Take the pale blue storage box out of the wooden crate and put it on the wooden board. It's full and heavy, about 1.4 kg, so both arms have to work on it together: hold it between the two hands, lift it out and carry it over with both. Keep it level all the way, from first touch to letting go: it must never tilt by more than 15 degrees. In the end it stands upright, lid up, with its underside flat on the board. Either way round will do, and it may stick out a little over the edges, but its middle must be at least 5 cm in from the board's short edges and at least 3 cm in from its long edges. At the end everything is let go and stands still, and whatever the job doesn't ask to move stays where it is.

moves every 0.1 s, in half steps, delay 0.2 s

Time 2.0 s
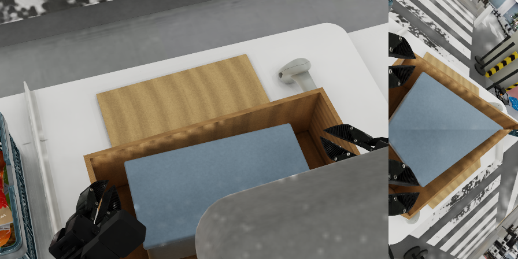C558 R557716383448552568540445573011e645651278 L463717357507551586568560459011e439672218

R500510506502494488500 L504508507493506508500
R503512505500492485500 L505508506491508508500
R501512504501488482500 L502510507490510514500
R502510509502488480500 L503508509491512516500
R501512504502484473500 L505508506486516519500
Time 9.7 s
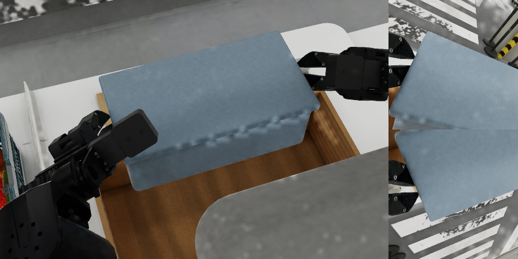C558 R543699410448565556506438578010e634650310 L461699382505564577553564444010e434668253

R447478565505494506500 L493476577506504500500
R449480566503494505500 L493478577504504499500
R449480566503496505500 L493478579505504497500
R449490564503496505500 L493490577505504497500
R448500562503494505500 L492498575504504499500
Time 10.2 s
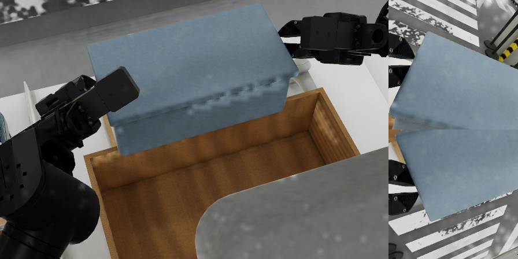C558 R536699428448565556506438578010e621653321 L454699399505564577553564444010e436665265

R452504556503494505500 L496502568504504499500
R459522540503496505500 L503520553505504497500
R465540527 L509538538505504497500
R469544514 L513540527
R474546505 L518542518
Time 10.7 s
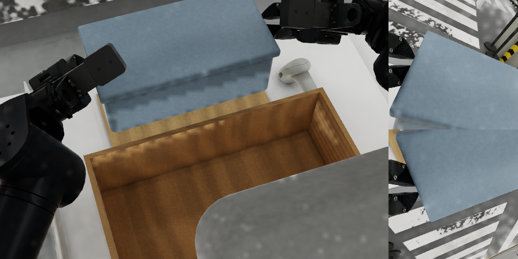C558 R531707440447564556506437577010e608654328 L449708411505563577553564444010e440662274

R477546499 L521542513505504497500
R480556492 L524554505503504497500
R478562489 L524560503
R480562492 L524560503
R479558494 L524556505
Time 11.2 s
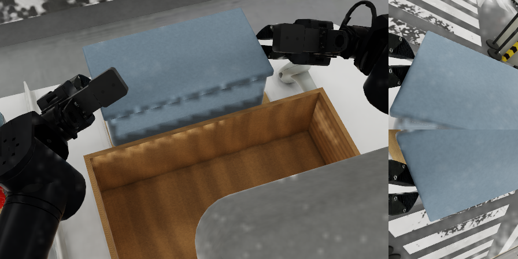C558 R531724440447564556505437577010e601656329 L449724412505563577553564444010e444664276

R478526497 L523528507
R476516497 L522520509
R474516503503496505500 L521516513507504498500
R475524499 L522520511505504497500
R477516499 L521512513505504497500
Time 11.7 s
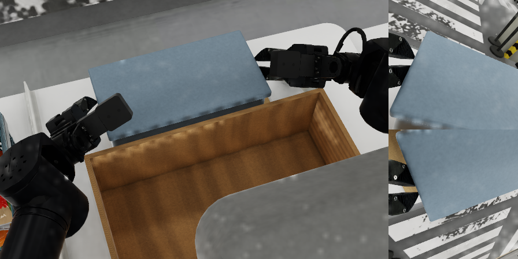C558 R531737439447564555505437578010e592657330 L449738410505563577553564444010e448664278

R479506502 L522502517505504497500e506486521
R479500502 L522494517505502497500e501486517
R484500499502498501500e475490507 L515494511
R488500498e486496504 L509494505500504500500
R492500498498498499500 L504496501
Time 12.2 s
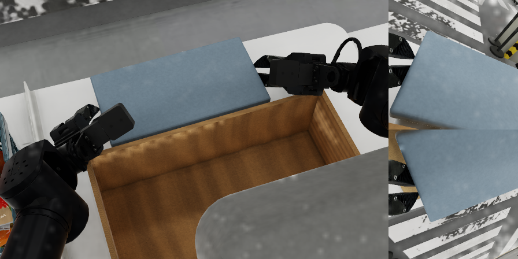C558 R531741440447563556506437577010e583654333 L449742411505563578553564445010e449663281

R498502499 L498496499500500500500
R503502503498500499500 L494498498498500501500
R503502503 L494498500
L493498502
L493498502
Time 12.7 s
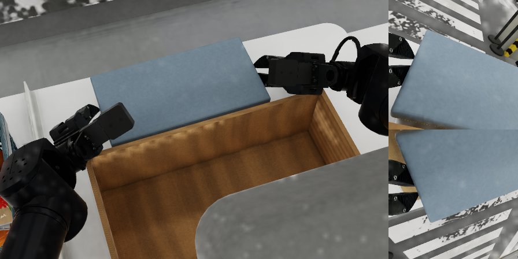C558 R531741440447564555504437578010e580652334 L449742410506564577552563443010e449662281

L494498500
L494500500
L494500500
L494500500
L496498501
hold
R515494505 L485494495
R528488511 L470488489
R532474512 L468458480
R523460501 L486464485
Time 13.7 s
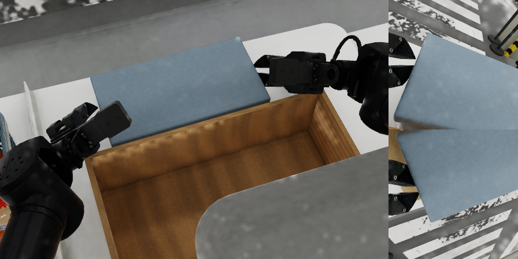C558 R533740441447565555505438578010e584653333 L446740410506564577552564443010e446662280

R520432496e638540450 L497444489
R515414477e637530447 L501434477
R512400474e611510458 L494416477
R501426482 L508436486
R499458489 L509460492
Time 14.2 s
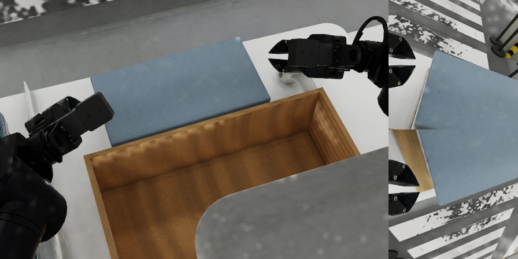C558 R540725440448565555505438578010e602656328 L442725405505564576552564443010e438663272

R500482494 L504486493
R502492499 L499498496
L499504496
L499502498
hold
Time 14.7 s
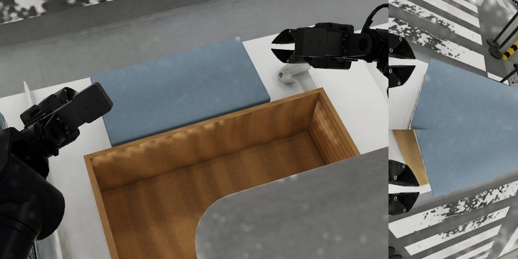C558 R539720438447565555504438578010e609656326 L443720404506564577552564443010e435662269

hold
hold
hold
hold
hold
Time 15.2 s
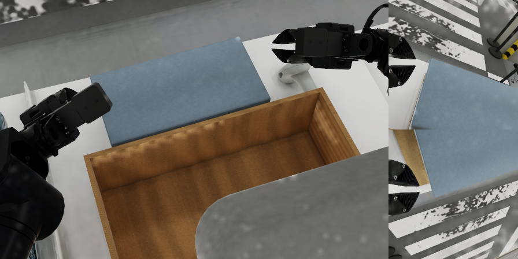C558 R539720438447564555505437578010e609656326 L443720404506564577552564443010e435662269

hold
hold
hold
hold
hold
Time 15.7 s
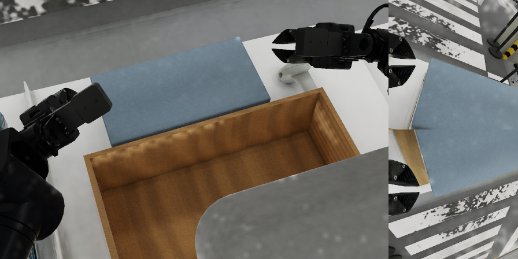C558 R539720438447564555505437578010e609656325 L443720404506564577552564443010e435662269

hold
hold
hold
hold
hold
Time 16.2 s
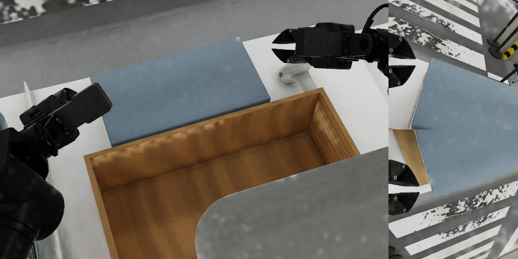C558 R539720438447564555505437578010e609656325 L443720404506564577552564443010e435662269

done
